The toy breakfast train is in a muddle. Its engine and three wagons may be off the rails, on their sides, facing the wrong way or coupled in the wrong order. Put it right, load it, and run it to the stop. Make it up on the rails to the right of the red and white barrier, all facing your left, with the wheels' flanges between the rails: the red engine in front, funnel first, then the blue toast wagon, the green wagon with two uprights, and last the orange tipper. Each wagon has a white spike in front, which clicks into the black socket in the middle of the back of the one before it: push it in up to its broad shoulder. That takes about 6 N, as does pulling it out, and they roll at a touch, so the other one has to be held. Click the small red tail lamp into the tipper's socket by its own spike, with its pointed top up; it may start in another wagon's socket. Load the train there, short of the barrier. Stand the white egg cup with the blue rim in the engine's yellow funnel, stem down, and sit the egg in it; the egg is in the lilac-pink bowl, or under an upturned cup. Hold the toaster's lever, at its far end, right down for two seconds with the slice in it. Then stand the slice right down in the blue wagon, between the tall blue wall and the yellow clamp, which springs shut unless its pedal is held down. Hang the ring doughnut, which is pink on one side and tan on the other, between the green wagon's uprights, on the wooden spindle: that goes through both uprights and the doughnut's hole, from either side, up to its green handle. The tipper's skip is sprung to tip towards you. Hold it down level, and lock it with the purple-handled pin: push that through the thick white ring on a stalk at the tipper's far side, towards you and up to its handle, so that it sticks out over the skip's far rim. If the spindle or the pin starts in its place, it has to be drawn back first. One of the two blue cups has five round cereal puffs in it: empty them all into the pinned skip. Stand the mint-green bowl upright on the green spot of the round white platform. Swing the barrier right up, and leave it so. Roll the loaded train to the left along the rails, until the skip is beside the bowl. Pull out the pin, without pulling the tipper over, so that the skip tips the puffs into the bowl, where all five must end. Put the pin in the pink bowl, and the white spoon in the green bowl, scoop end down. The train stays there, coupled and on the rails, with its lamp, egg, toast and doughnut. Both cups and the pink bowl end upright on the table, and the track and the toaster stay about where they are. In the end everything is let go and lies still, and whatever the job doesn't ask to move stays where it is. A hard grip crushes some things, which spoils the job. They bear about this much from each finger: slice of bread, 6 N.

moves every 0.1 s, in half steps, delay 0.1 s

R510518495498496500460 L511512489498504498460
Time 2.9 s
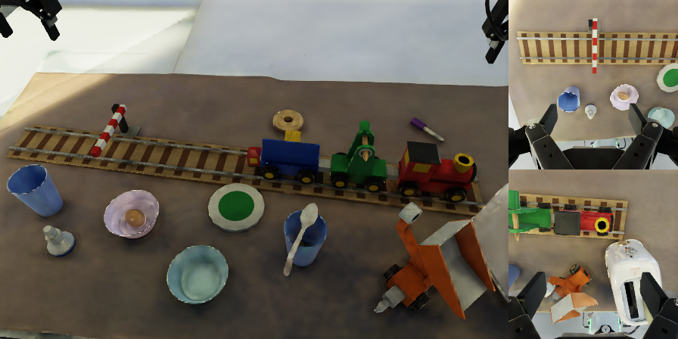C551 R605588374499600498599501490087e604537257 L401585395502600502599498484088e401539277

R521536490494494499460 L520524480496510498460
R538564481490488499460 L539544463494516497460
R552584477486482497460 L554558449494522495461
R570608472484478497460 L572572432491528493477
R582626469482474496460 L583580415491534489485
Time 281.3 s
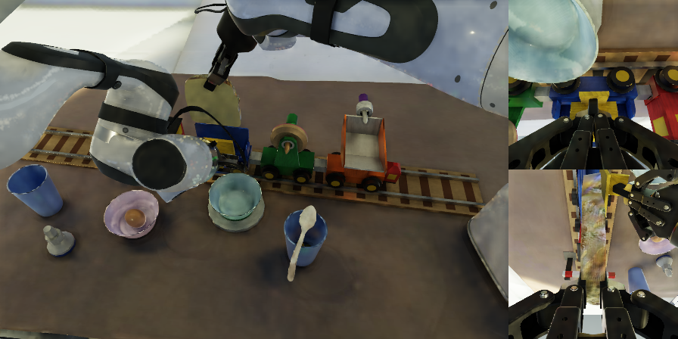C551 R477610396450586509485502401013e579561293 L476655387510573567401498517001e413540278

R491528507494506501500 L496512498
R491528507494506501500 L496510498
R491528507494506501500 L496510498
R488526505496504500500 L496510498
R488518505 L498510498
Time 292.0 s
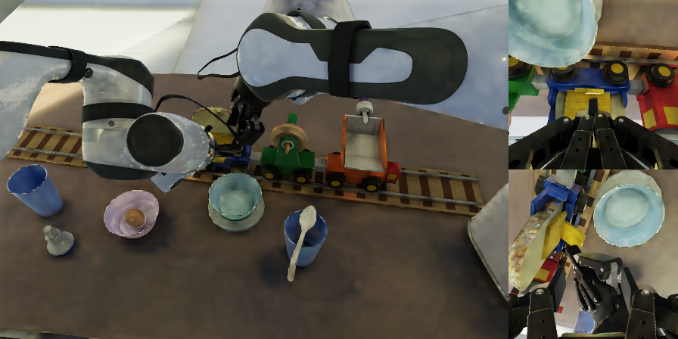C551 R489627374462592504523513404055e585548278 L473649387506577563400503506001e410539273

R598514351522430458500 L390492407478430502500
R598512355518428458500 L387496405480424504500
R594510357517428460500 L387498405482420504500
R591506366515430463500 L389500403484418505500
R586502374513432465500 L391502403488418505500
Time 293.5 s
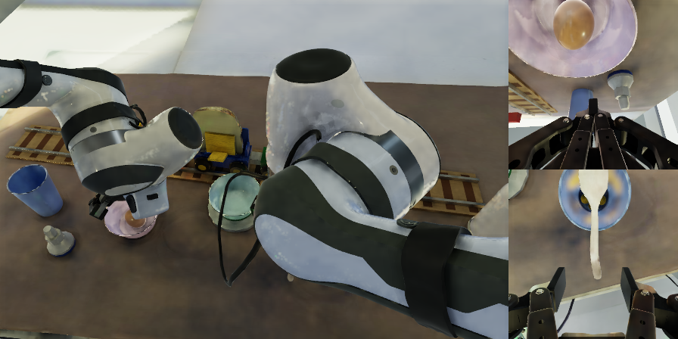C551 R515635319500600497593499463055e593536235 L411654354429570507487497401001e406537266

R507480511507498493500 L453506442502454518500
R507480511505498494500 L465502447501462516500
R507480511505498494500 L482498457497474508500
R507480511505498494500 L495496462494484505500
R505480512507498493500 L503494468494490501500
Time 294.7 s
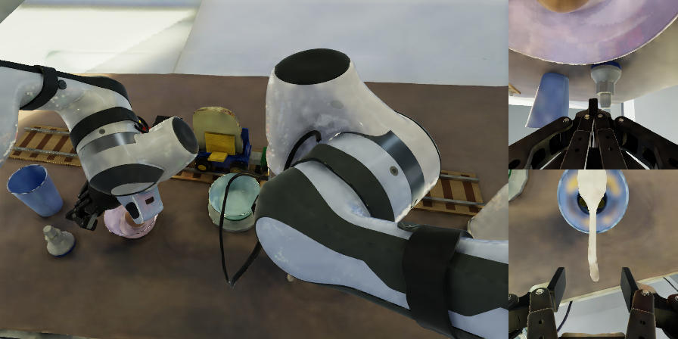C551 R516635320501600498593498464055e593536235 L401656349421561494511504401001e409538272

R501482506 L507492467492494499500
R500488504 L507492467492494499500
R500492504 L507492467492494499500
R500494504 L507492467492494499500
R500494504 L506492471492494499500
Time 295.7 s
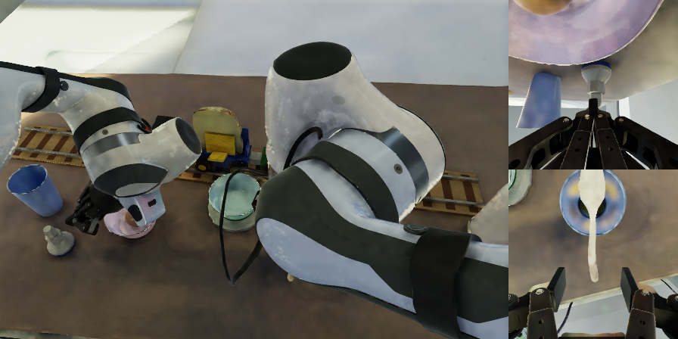C551 R516633321502600501593498464055e594536234 L402656345421561490514502401001e410538272

L497494494
L497494494
L497494494
L500494496
L500494496
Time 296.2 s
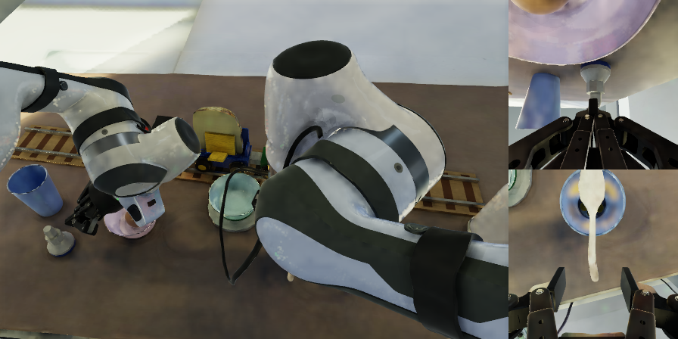C551 R517632321502600501593498464055e594536234 L402656345421561489514500401001e410538272

L500494498
L500496498
L500496498
L500496498
R498524500498500500488 L500496498500500498540
R498544500498500500488 L500496498500500498540
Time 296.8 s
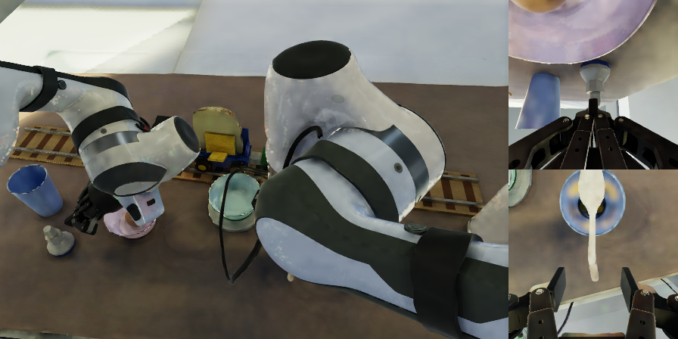C551 R517632321502600501593498464055e594536234 L402656345422561489514500401001e410538272

R498544500498500500489 L500496498500500498540
R496554502 L500498498500500500540
R494554505 L500498498500500500529
R492554505 L500498498500500500517
R492542505
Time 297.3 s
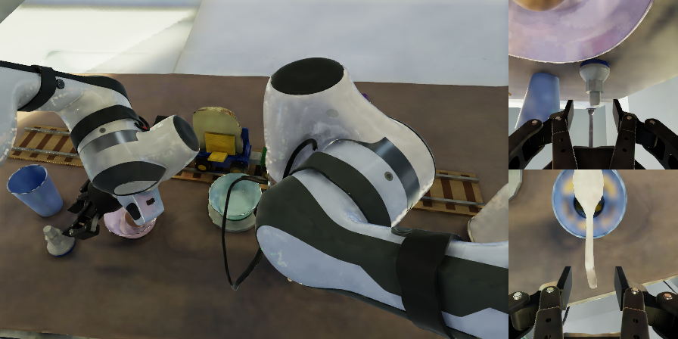C551 R517638320503600499593496464043e593536237 L402656345422561489514500401054e409538271

R494538503
R494534503
R494534503
R494530503
R494528503
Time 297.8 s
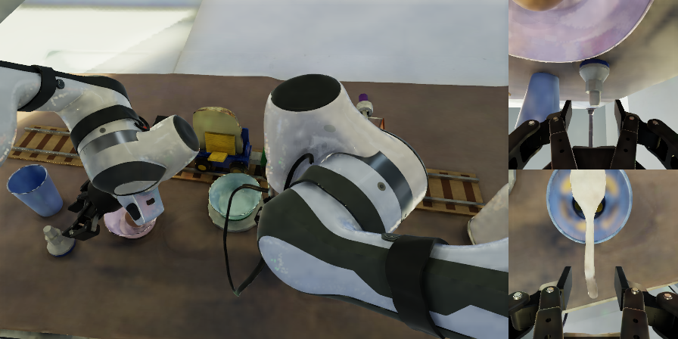C551 R517643320503600498593496464043e592536239 L402655345422561488514500401056e409538271

R492528503
R492528503
R492528503
R494524503
R494520503
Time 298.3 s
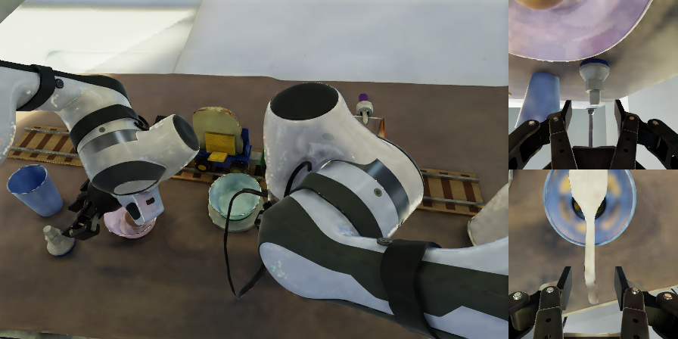C551 R517646320503600498593496464043e592536240 L402655345422561489514500401056e409538271

R494516503
R494514503
R494514503
R496514502
R498510502
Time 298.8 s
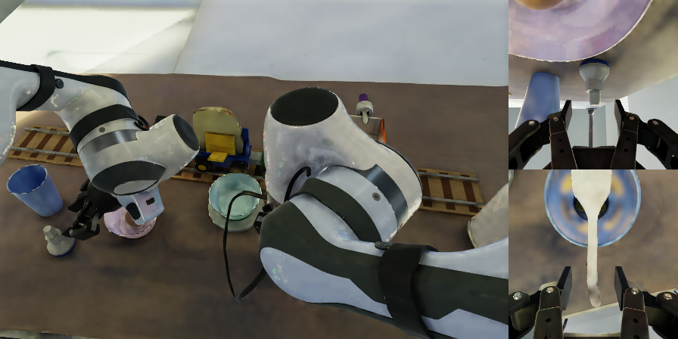C551 R516647320503600499593497464043e592536240 L402655345422561489514500401056e409538271

R500506504
R500502504
R500500504
R500500504
R500500504
R502500504
R502500504
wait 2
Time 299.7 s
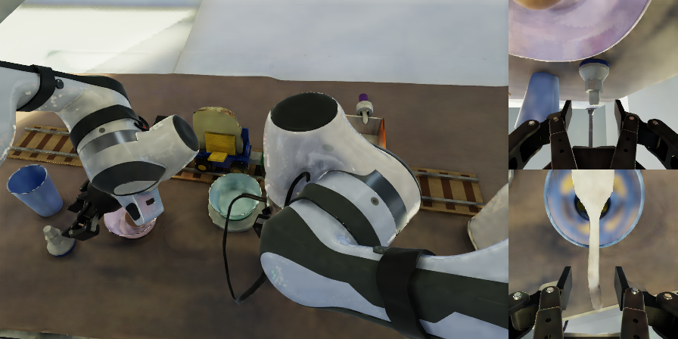C551 R516648320502600500593498464043e592536241 L402655344422561488514500401056e409538271

hold
R500500502500498500460
R500500502500498500460
R500500500500498500460
R500500500500498500473
R500500500500498500488
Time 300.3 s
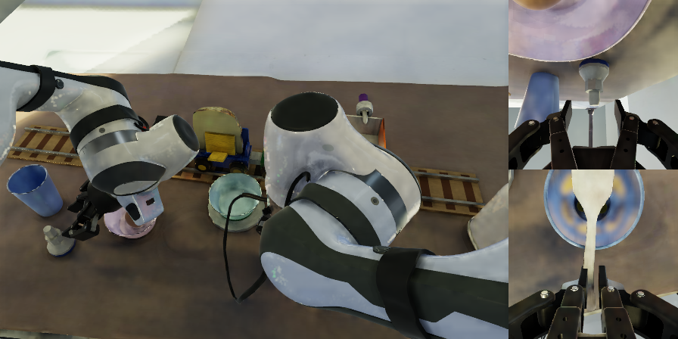C551 R516648321502600500593498464010e592536241 L402655344422561488514500401056e409538271

R500500500500500500491
R500500500500500500491
R500500502500500500491
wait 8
R496476500500498500491
R494454501
R470426503500484500491
R450404502498470498491
R430414504498460498491
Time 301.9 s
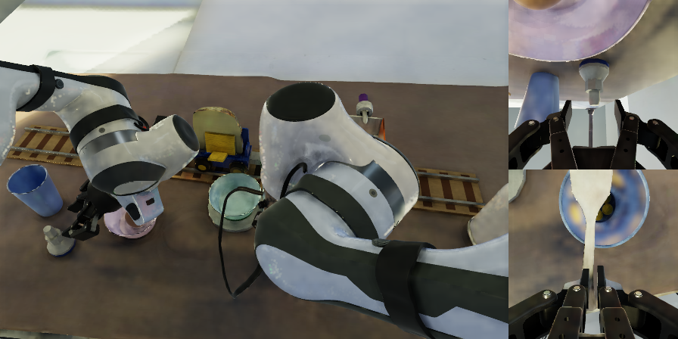C551 R514643322502600501594499467009e591536241 L402655344422561488514500401056e409538271

R414434503496458498491
R418464503494462499491
R412494506492460499491
R410510508492456499491
R420514507492462499491
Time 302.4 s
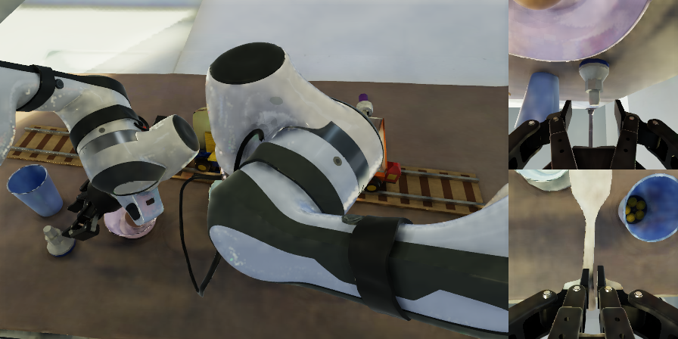C551 R500633324501600504599500490009e589537247 L402655344422561488514500401056e409538271

R428534504492460499491
R434552504492456499491
R450548502494462499491
R456562502496462500491
R462570501496462500491
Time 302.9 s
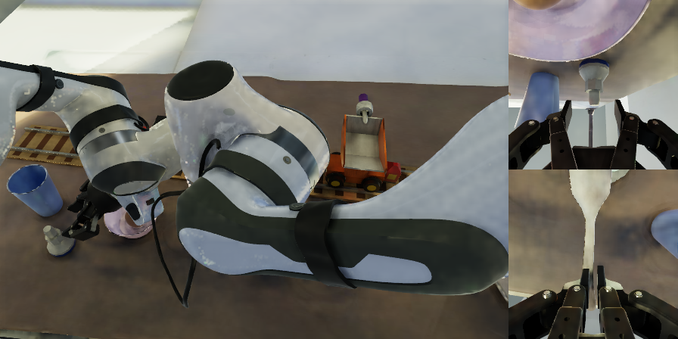C551 R488641326501600501599499513009e583541260 L402655344422561488514500401056e409538271

R466572499498462500491
R468580497498462500491
R468584497498460500491
R470580497498462500491
R476578496498468500491
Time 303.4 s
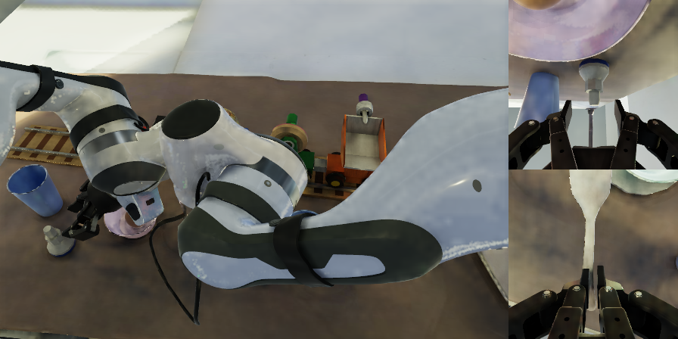C551 R483656327500600501594499535009e579545269 L402655344422561488514500401056e409538271

R482570496498474500491
R486560497498480498491
R492542499500486498491
R494532499500490498491
R496526500500492498491
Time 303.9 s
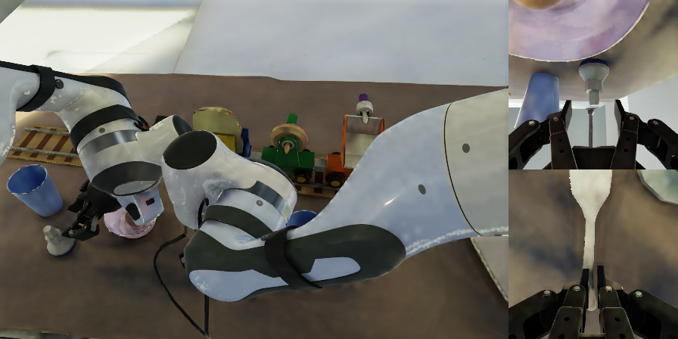C551 R480668326500600500589500546009e576550276 L402655344422561488514500401056e409538271

R498524500500494498491
R498524500
R498520500
R498520500
R498520500
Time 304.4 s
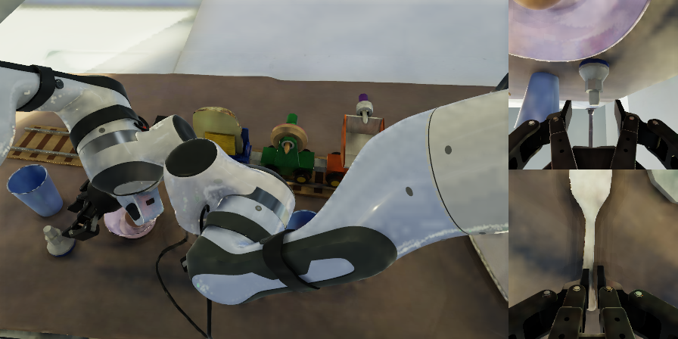C551 R480672326500600499588501547009e575551278 L402655344422561488514500401056e409538271

R500522500
R500518500
R500514498
R500508498
R500506498
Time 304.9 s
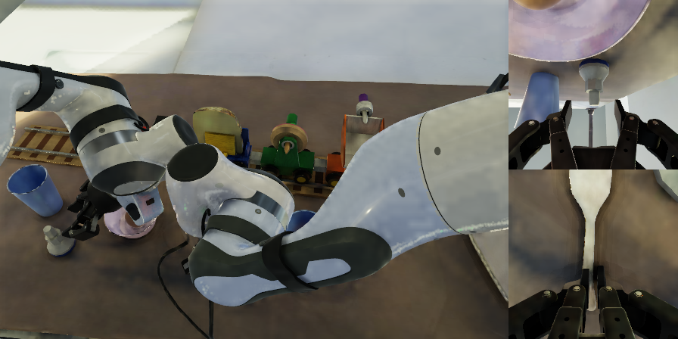C551 R480674327500600499588501548009e574552279 L402655344422561488514500401056e409538271

R500504498
R500504500
R500504500
R500504500
R500504500
R500504500
R502504500
R502504498
R504504498
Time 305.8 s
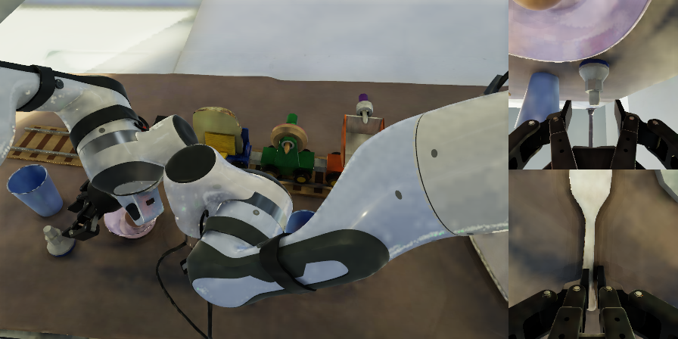C551 R479674327500600500588500548009e574553279 L402655344422561489514500401056e409538271

R506504497
R506504497
R506504497500498498521
R506504497500498498521
R506504497500498500521
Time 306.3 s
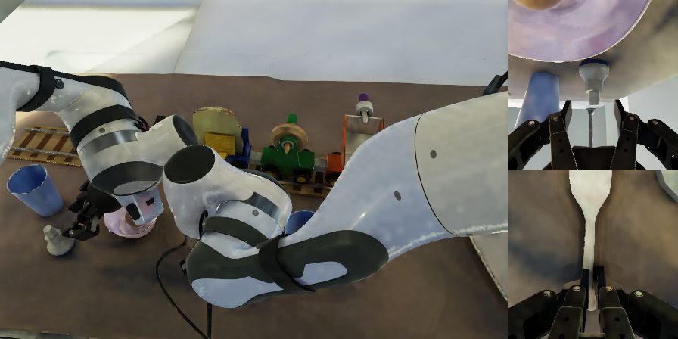C551 R479674327500600500587500549014e573553279 L402655344422561489514500401056e409538271

R506504497500498498511
R506504497
R506504497
R506504497
R506504497
R506504497
R506504497
R506504497
R506484497
R506464497
R508432497502494498500
R512402497504490496500
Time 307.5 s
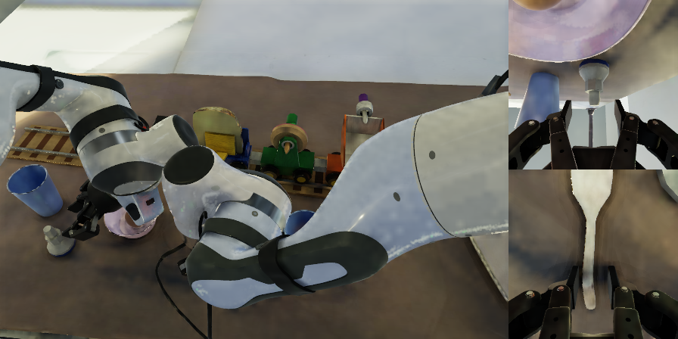C551 R479674327500600501587500550030e573552278 L402655344422561489514500401056e409538271

R524398494511472489500
R535408489519456484500
R547426488524442478500
R555442489526436472500
R561454487525434466500
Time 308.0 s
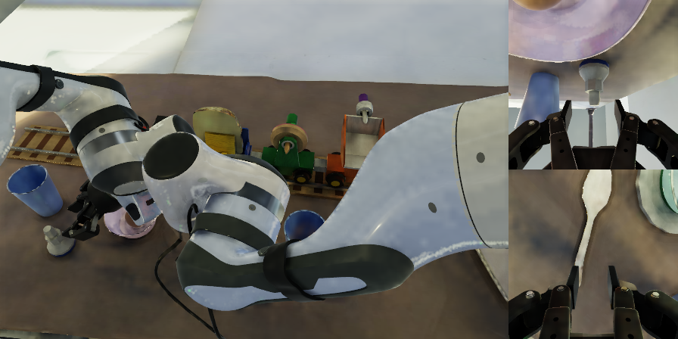C551 R481661328506599511572488569030e576548272 L402655344422561489514500401056e409538271

R563458489525432462500
R565462488525434460500
R567466490522434458500
R569470490522436454500
R572472492520436452500
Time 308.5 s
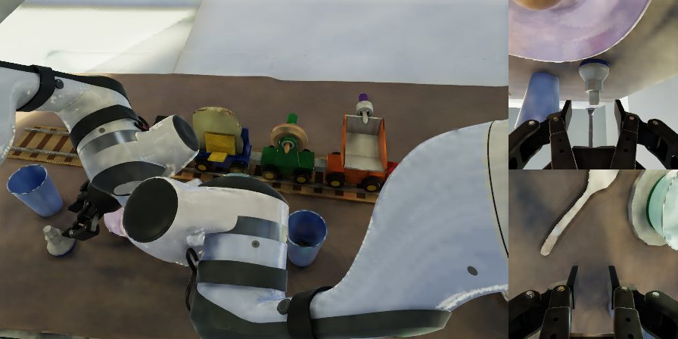C551 R489658328519593532529464589030e577545265 L402655344422561489514500401056e409538271

R572474492520438448500
R572474492517440446500
R572474492515442444500
R572474492515444440500
R570478494513448439500
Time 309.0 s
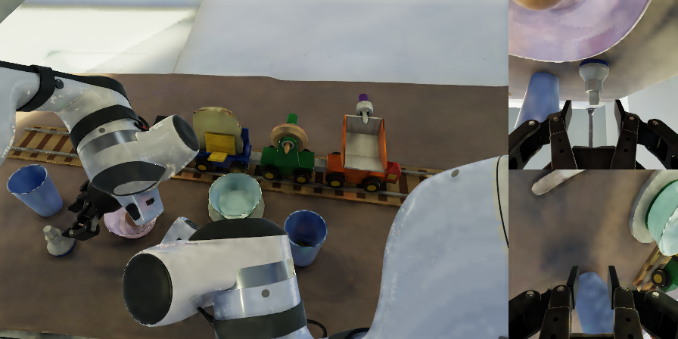C551 R499658327530581551478454586030e577543261 L402655344422561489514500401056e409538271

R568480494513450437500
R562488495510452435500
R558494495510454433500
R552504496506458433500
R546512496504462433500
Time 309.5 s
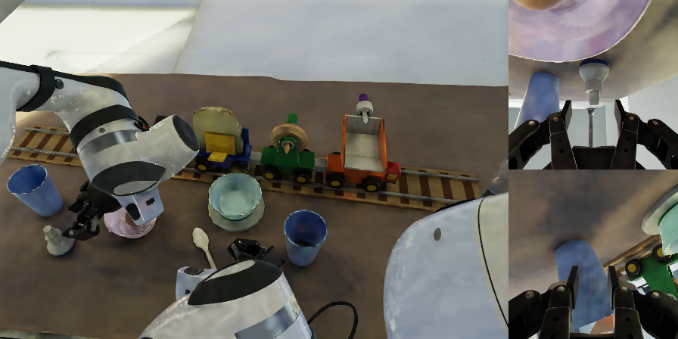C551 R509658327540562568434468568030e576543259 L402655344422561489514500401056e409538271

R536516497503470440500
R530516499501476446500
R524512500502482456500
R520508502501486464500
R516500503502492476500
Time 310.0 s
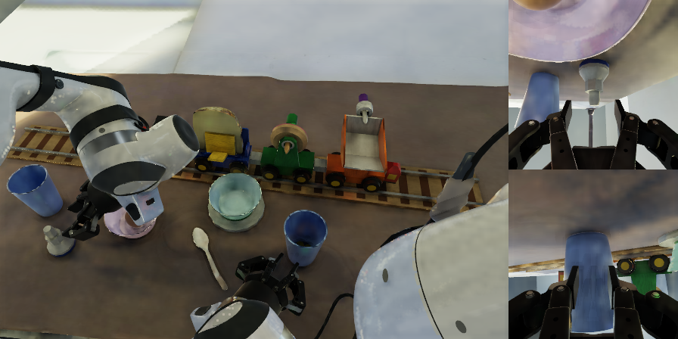C551 R515662326544547576416493553030e571546263 L402655344422561489514500401056e409538271

R512492503503498486500
R508486503503500492500
R506484503503500494500
R506484503
R506484503
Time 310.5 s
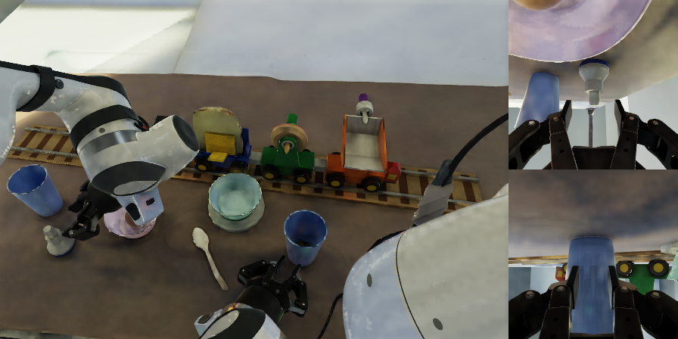C551 R516664326545544578414499551030e569547264 L402655344422561489514500401056e409538271

R506484503
R506484505
R506484505
R504486504
R504488502
R504488502
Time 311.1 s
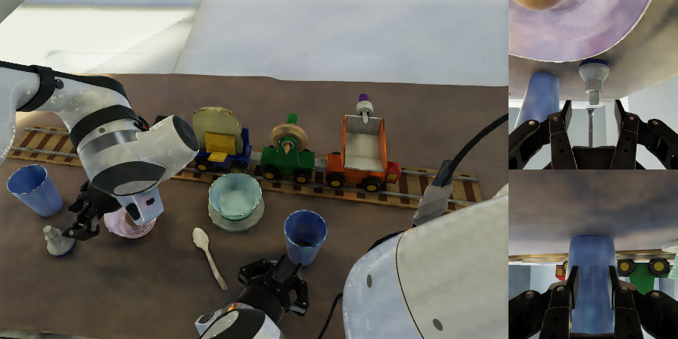C551 R516663326546543578414500551030e569547264 L402655344422561489514500401056e409538271

R502490502
R502490502
R500490502
R500490502
R500490502
R500490502
R500490502
R500492500
R500494500
R500494500
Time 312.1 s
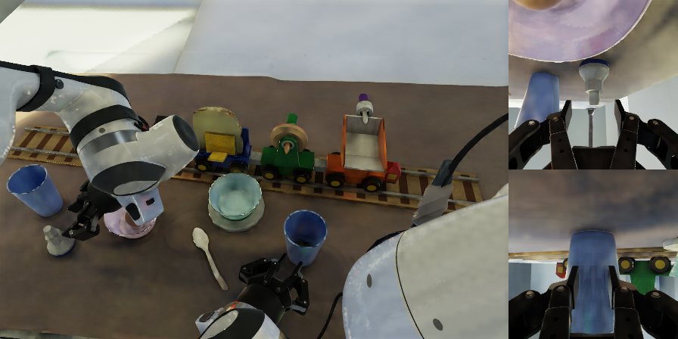C551 R517662327546542578414500551030e569547264 L402655344422561489514500401056e409538271

R500496500
R500496498
R500496498
R507502509500500500540
R514508521500500500540
R523516532500500500540
R527524538498500500540
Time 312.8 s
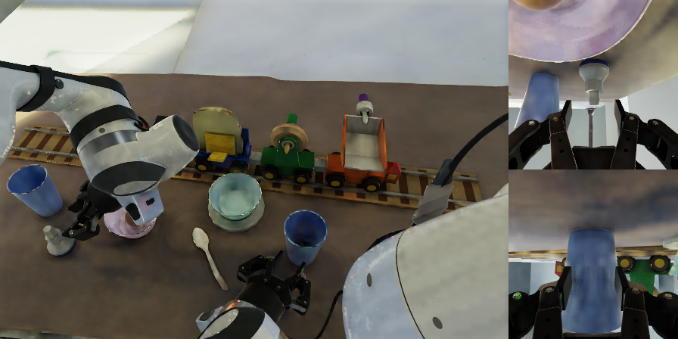C551 R517662328546541578414500551050e569548264 L402655344422561489514500401056e409538271

R524526528496500502531
R520530522494500503520
R518530519494500503508
R516530519
R513530515
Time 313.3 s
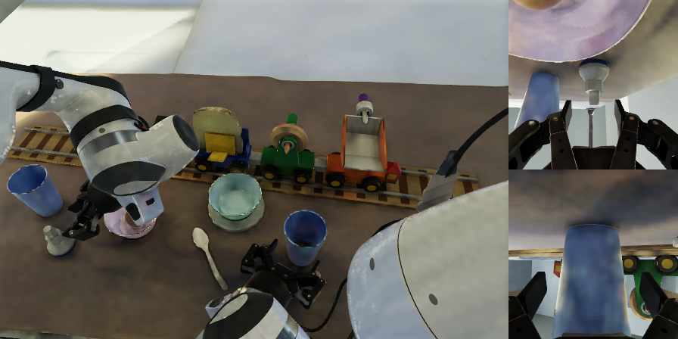C551 R521663333547540578414500551087e570548266 L402655344422561489514500401056e409538271

R511530513
R511528513
R511528515
R513528515496500504500
R513528513496500504500
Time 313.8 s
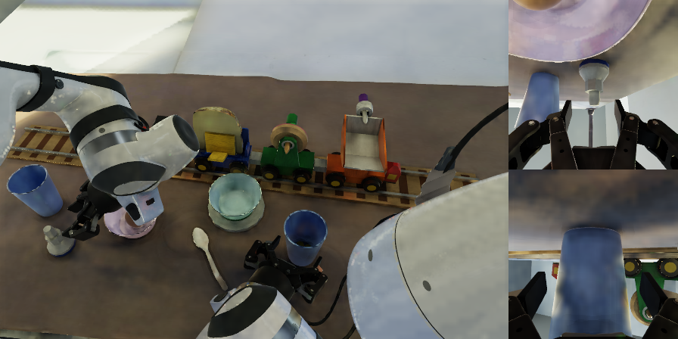C551 R522664336547540578414501551087e570548267 L402655344422561489514500401056e409538271

R511526507496500504500
R506524503496500504500
R504522500497500506500
R504520500497500506500
R504520500497500506500
R506520499497500506500
R506520499497500506500
R506520499497500506500
R506520499497500506500
R506520499497500506500
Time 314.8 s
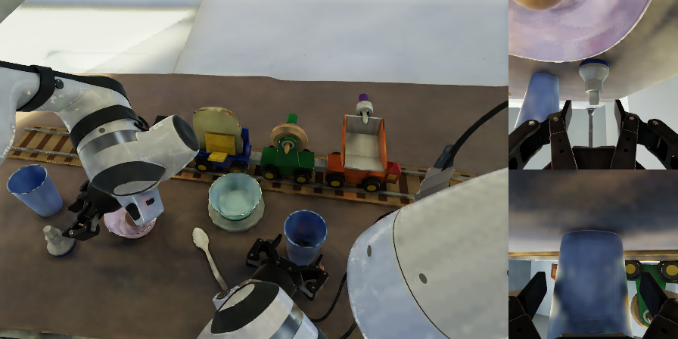C551 R523666337547540578414501551087e570549268 L402655344422561489514500401056e409538271

R506516501
R504510500
R502504500
hold
R498498498
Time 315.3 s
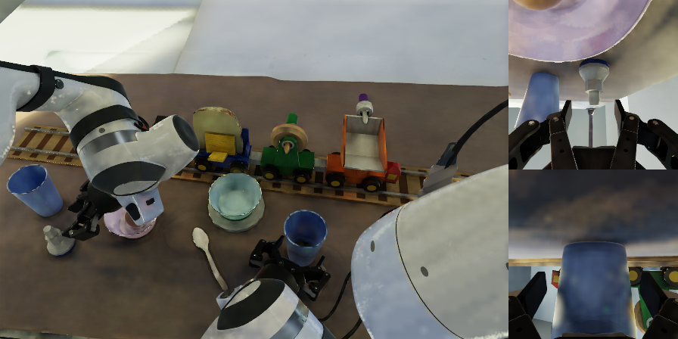C551 R524668338546542578414500551087e570549269 L402655344422561489514500401056e409538271

R498498496
R498498498
R498498498
R498498498
R498498498
R498498498
R498498498
R498498498
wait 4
R500498500500500498460
R500498500500500498460
R500498500500500498460
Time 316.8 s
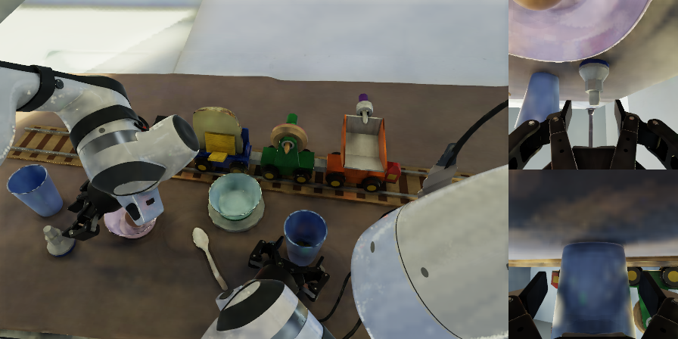C551 R523668337546543578414500551078e570549269 L402655344422561489514500401056e409538271

R500498500500500498460
R500498500500500498460
R500498500500500498460
R500498500500500498460
hold
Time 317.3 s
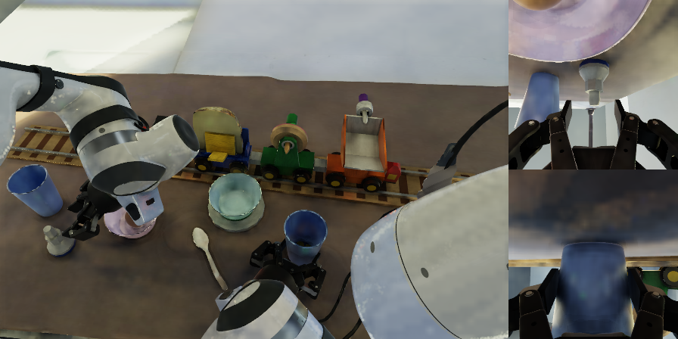C551 R523668337546543578414500551067e570549269 L402655344422561489514500401056e409538271

hold
hold
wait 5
R500478500
R500456500
R500414502498502504490
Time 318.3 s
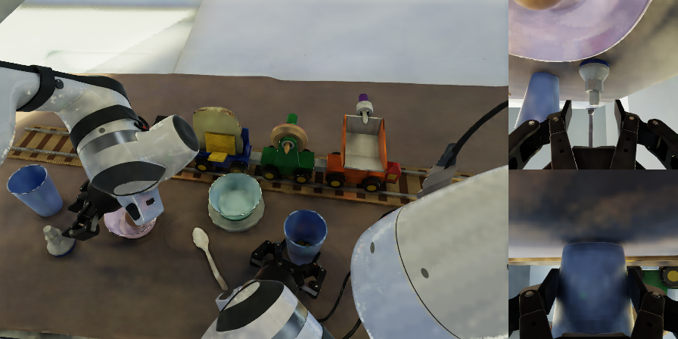C551 R523667337546542578414501551067e571548268 L402655344422561489514500401056e409538271

R504376504497504506490
R511368513487510517490
R516376523476514528490
R519398532469516537490
R520416540467518539490
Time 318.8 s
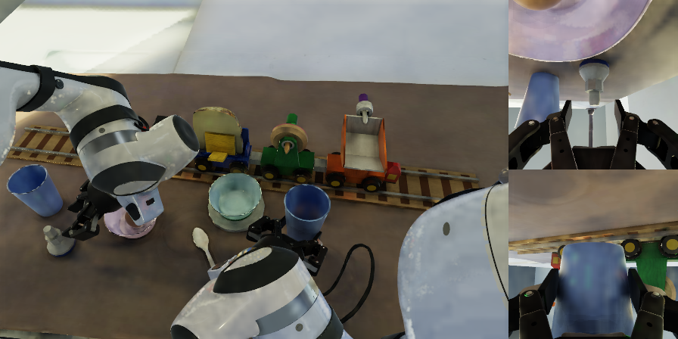C551 R523650341547550573416500555067e579542259 L402655344422561489514500401056e409538271

R518430543467520539490
R512438543465522539490
R506442542465524541490
R500440544465524541490
R498438544465524539490
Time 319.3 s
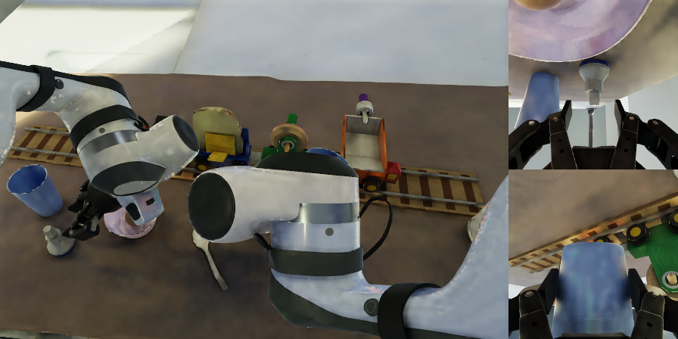C551 R527637350543574552426497567067e587538251 L402655344422561489514500401056e409538271

R498436544465526539490
R498436544465526537490
R498440542465526535490
R495460537463522537490
R495480533463516541490
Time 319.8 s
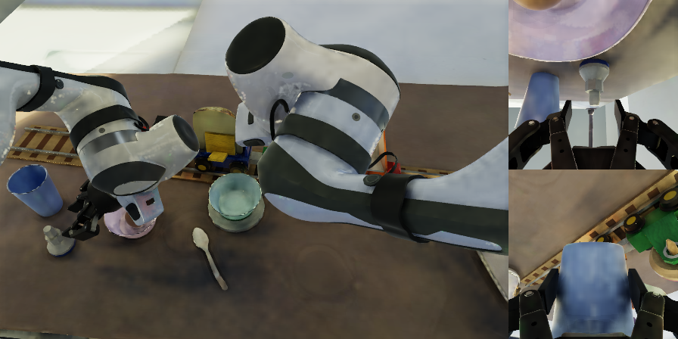C551 R530626358532591528438498578067e590538254 L402655344422561489514500401056e409538271

R496498528464510543490
R502506524466506545490
R502506520470504543490
R500504518474504542490
R497502516477504540490
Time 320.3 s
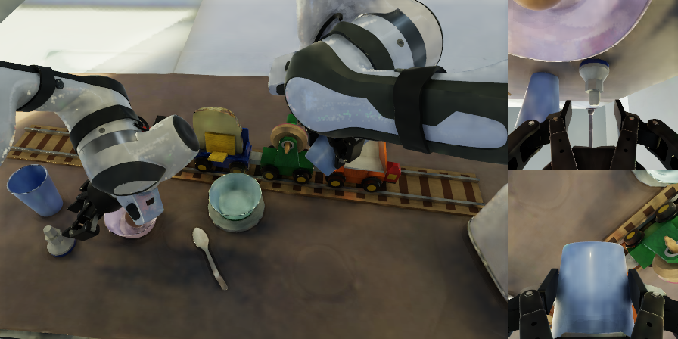C551 R533626362510599505441502581067e592539260 L402655344422561489514500401056e409538271

R495500516477504540490
R493496515479504536490
R491492515481504534490
R491490513481504532490
R489488511481504532490
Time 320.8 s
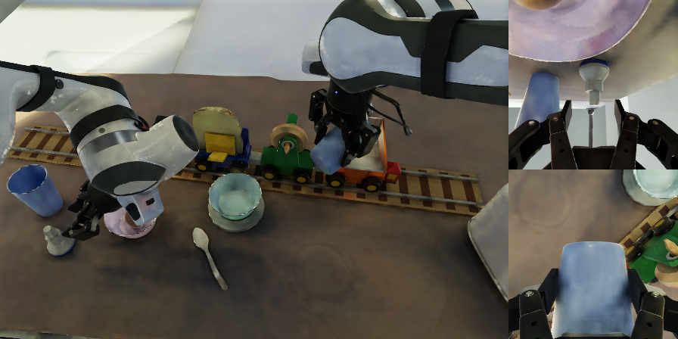C551 R535627364490599491441501581067e594540263 L402655344422561489514500401056e409538271

R491486513482504530490
R491486513484504529490
R491484513484504527490
R491482513484504525490
R491478513484504525490
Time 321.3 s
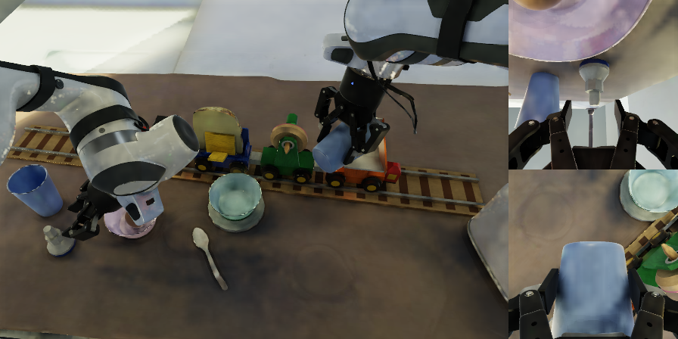C551 R536627364476595481441501580067e596541267 L402655344422561489514500401056e409538271

R489478515486504525490
R491478515486506525490
R491478515486506525490
R491478515486504525490
R491478515486504525490
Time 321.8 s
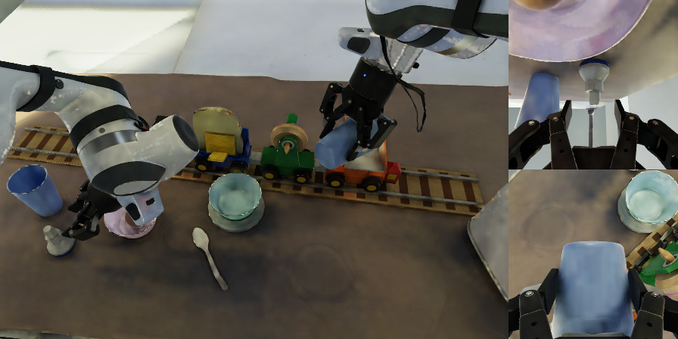C551 R537625365465590473441501581067e597542271 L402655344422561489514500401056e409538271

R493476517484504527490
R496474518482506530490
R498474520481506532490
R500472524479506534490
R500472524479504534490
